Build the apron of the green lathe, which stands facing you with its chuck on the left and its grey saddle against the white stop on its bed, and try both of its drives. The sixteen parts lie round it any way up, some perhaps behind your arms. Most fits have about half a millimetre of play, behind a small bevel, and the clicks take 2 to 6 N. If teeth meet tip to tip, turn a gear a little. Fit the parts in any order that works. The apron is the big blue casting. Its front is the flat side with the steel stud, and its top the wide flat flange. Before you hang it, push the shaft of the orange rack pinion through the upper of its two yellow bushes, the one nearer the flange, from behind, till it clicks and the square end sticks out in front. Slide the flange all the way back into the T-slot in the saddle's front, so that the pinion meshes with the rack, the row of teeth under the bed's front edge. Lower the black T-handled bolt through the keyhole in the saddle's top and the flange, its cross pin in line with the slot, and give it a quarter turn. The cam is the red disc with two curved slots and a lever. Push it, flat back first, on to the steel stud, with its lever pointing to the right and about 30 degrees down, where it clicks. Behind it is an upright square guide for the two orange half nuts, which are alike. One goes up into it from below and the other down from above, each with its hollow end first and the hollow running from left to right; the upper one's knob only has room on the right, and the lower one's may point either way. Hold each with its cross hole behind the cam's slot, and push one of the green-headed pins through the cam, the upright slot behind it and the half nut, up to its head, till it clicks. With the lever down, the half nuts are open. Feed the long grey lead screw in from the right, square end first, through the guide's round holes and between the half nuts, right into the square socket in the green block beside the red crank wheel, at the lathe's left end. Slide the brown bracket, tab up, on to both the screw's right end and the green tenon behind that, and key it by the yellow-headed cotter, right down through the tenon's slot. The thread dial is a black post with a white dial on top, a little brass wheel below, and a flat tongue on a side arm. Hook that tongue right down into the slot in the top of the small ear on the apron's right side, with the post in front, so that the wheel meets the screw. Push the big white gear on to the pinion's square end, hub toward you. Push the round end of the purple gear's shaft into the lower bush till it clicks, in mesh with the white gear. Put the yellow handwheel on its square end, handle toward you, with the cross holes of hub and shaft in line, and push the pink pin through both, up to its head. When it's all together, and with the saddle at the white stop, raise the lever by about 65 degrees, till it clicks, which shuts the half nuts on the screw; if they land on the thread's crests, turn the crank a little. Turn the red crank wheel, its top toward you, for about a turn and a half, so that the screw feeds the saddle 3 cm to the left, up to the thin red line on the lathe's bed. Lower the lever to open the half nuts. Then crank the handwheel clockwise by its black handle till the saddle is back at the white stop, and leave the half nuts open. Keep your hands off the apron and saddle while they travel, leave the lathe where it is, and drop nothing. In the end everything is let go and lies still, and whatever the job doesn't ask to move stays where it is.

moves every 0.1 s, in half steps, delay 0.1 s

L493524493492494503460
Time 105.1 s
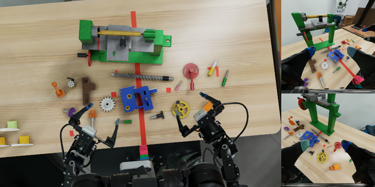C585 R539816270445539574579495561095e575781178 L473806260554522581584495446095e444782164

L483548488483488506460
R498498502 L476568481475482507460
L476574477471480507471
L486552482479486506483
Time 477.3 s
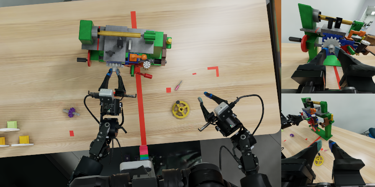C585 R550809276437527572576505565019e587772187 L479815297514502599598483487017e452801197

L501500506
L500500504
L500498504
hold
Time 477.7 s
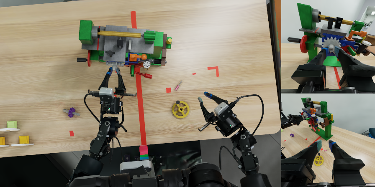C585 R550809276437527572576505565019e587772187 L480815298514502599598483487017e452801198

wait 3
L500500500499500486490
L500502500497500472490
L500504498496500465490
L502502498498498466490
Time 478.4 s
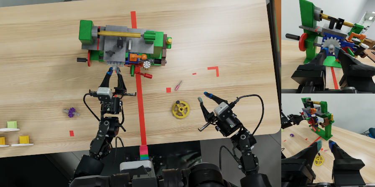C585 R550809276437527572576505565019e587772187 L480814298514502599595471487017e453802198

L504502498498498464490
L504502498498500464490
L504502498498500466490
L502502498498500466490
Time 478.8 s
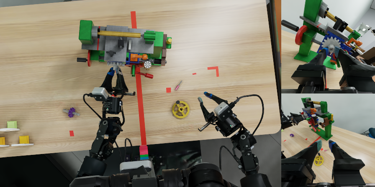C585 R550809276437527572576505565019e587772187 L480814298514500599583445488017e457802197

L504502498498500466490
L502502498498500466490
L502502498496500463490
L504502498496500463490
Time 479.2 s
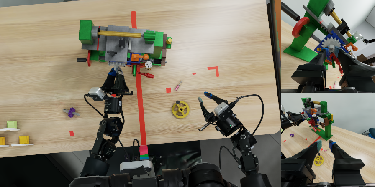C585 R550809276437527572576505565019e587772187 L481814298514498599569429489017e459803196

L502504498498498466490
L502504498498498466490e498500502
L500504498498500480490e492500501
L500504498499500494490
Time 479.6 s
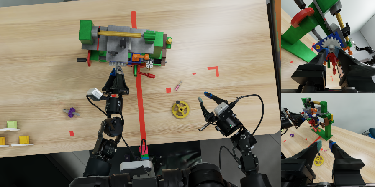C585 R550809276437527572576505565019e587772187 L481814298513496599551415490017e461803196

L500504498
L500504498
L500504498
L500504498
L500504498
hold
L500502500498500498519
L500502500498500498519
L500500500500500500516
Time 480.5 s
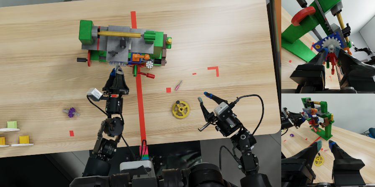C585 R550809276437527572576505565019e587772187 L481814298512496599549413490026e460803196

hold
hold
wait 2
L495498469
L492498441
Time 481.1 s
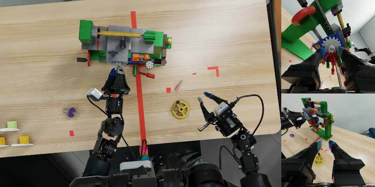C585 R550809276437527572576505565019e587772187 L481814297513496599549413490035e460802194

L495504451
L480516462489500493500
L464524460477496486500
L465522466481496490500
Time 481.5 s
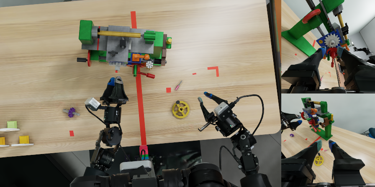C585 R550809276437527572576505565019e587772187 L477817288511503599544410498035e458801186

L467528468479496488500
L459534466474496481500
L466522476483496490500
L467526472481496490500e517490472
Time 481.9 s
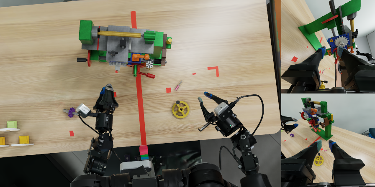C585 R550809276437527572576505565019e587772187 L470823282509517598536407513035e456798180

L459532466474496483500e523490468
L462524474479494488500
L466524474479496488500
L461530468474496481500e512494483
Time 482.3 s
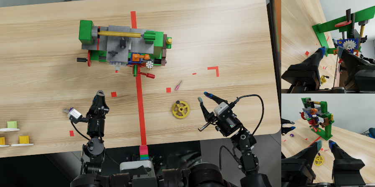C585 R550809276437527572576505565019e587772187 L465829277511531594525407527035e458796176

L464522476483494490500e524496486
L464524474481492488500
L463532466474496481500
L464524474481496490500e512500497
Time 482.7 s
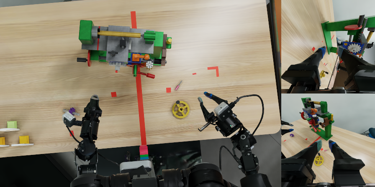C585 R550809276437527572576505565019e587772187 L456835271511545588514411544035e460796174

L464522476481496490500e514504503
L461534468474494481500
L462524478481494488500
L462524478481494488500
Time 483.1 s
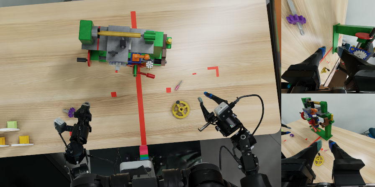C585 R550809276437527572576505565019e587772187 L449841265512557581505418557035e461796174

L462528474476496481500e498510520
L462522478481494488500
L469518485485494490500
L474522481483498488500
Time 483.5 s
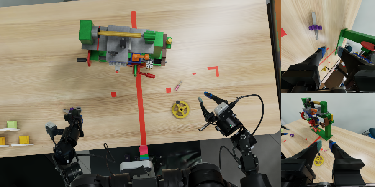C585 R550809276437527572576505565019e587772187 L444846261518566573496426568035e460797177

L470522481483498490500e498510522
L473514485487496493500e510512523
L483510492491494491500
L485510492493498493500
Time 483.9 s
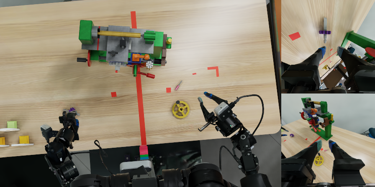C585 R550809276437527572576505565019e587772187 L439850258521572567491434574035e459798180

L487510493492500495500
L484506494494498497500e508508519
L488506495494498497500e516510522
L490506497494496495500
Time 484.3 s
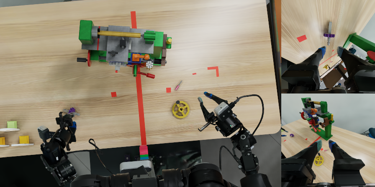C585 R550809276437527572576505565019e587772187 L437852256522575562488438578035e458799182

L490506495494498495500
L492502497
L494498501e507504511
Le509504509
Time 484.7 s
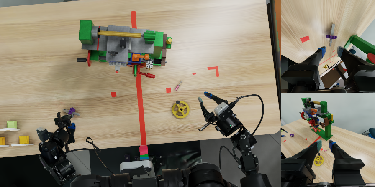C585 R550809276437527572576505565019e587772187 L435853254523577560487441580035e459800184

L500498504
hold
hold
hold
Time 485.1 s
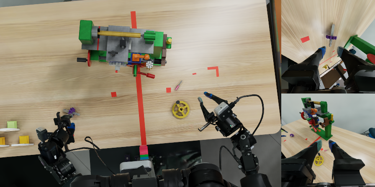C585 R550809276437527572576505565019e587772187 L435853255523576560486441580035e460800184

hold
L501508508508500501500
L505516515516502502500
L510524517518502500500
L509524515516500502500
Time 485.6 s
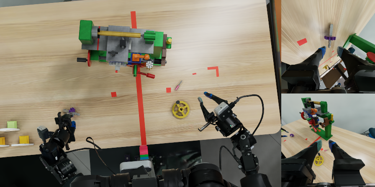C585 R550809276437527572576505565019e587772187 L436855257524572565488435575035e461801185

L505516511510498501500e518506516
L505512509e514506518
L505510513
L507512513502502500500
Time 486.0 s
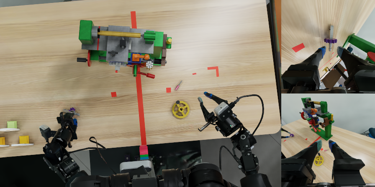C585 R550809276437527572576505565019e587772187 L437858259522568570488431571035e463802188

L507510509
L503510508
L503510510
L505510513
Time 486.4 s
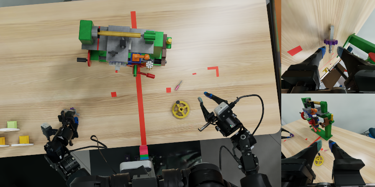C585 R550809276437527572576505565019e587772187 L438860260523567570488430571035e463802190

L503506506500500500465
L504502502500500500465
L502502500500502500479
L500502500500502500491
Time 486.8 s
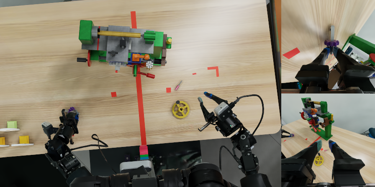C585 R550809276437527572576505565019e587772187 L438861262523567570488430571009e463802191

L502502500500500500491
L502500500500500500491
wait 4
R479494494506492501506 L498474502500502504491
R455488487514486503506 L494450501499502506491
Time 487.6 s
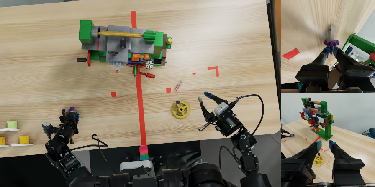C585 R549809275436527572575503566021e587773188 L438859262522568570488431571009e463802191

R436482481519480508500 L476448514504508521491
R428480477521476510500e506504517 L462466518505510533491
R453486485515484508500e514492520 L470480515504508524491
R451488483514482503500 L470480517504508524491
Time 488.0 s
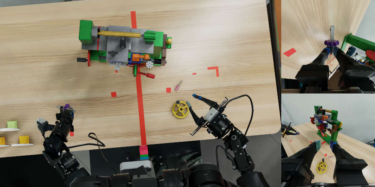C585 R538806272426515566566498575024e587774189 L434852264517569570501429570009e462802189

R440484480520480504500 L466478521505510531491
R453486485514484505500 L472480517506508525491
R451484485513484507500 L474476519506508525491
R440482482519480508500 L467472525505512531491e474494495
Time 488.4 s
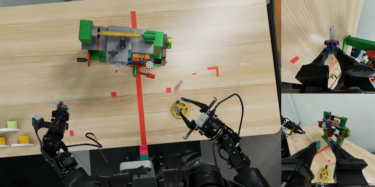C585 R528803268418506556556489582024e587776192 L428850266508571570518430569009e459802189

R451488485515486508500e498514518 L474474521506508525491e474494495
R453486485515486508500e498514522 L476474520507510525491
R442484478519478506500 L477470524507512529491
R455488485514484503500 L478474520506508523491
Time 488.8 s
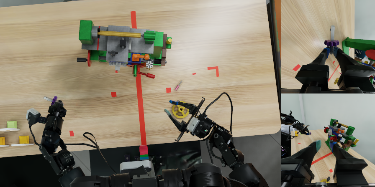C585 R519800264412497547547482587024e586779195 L424845271501569572533432565009e456801189

R453486487514484505500 L482470522508510523491
R440484480519480506500 L479464526509512531491
R453486485513484507500 L482468522507510525491
R455486487513484507500 L486466523508510523491
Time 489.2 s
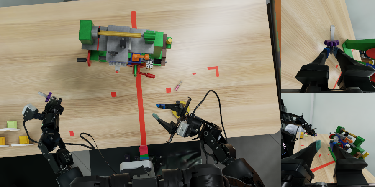C585 R508798260407490534536473589024e583784199 L420840274494566575549437560009e453800189

R442486482517480506500 L481460526509512529491
R453488485514484505500 L488466523508510523491
R461488488512486505500 L489464525510512523491
R455488485514484505500 L489456529511514531491
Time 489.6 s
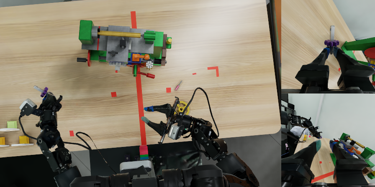C585 R499795257404484521526464590024e579789203 L418834278489561578564444553009e451800190

R465490488510488505500 L488444535512516535491
R486496497 L494444536512518535491
Re507496509 L497444534514520536491
Re507494507 L501442532515520534491
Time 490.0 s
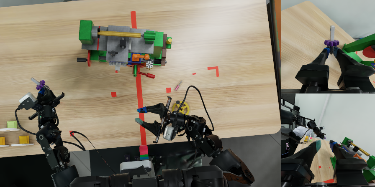C585 R495794256403481516522461589024e577791205 L416824284484551584582459540009e447799190

L507442531515520534491
L511442531515520534491
L517444530515522532491
L519444528515522532491
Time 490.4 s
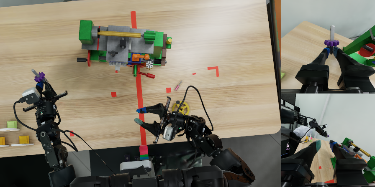C585 R495794255403481515522461589024e577791206 L418814290486540591594476525009e444797190

L526446525515522532491
L530448523515524532491
L534450522513526529491
L536452520513524529491
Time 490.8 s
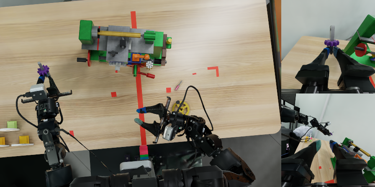C585 R495794255403481515522461589024e577790206 L423805294493529595599495509009e440796191

L541452516515526530491
L545456513513528529491
L547460509513528529491
L552462507513528528491
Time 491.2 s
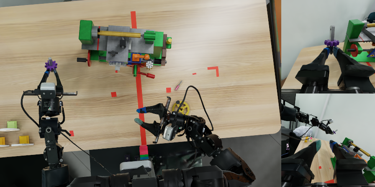C585 R495794255403481515522461589024e577790206 L430798296504521598599513494009e437794191

L554466504511528525491
L554468500511530525491
L557474496511530525491
L557478494509530525491
